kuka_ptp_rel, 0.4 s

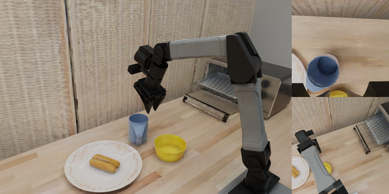R joints 13 109 96 -55 5 9, 402 83 144, 38 -1 -92, 5 -100 3, 34. Camera -177 596 557, 70 -58 -42, -62 -78 4

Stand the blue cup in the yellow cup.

PTP_REL {A1 -0.10, A2 -0.10, A3 -0.42, A4 0.36, A5 -0.16, A6 -0.06}
GRIP(34.4)
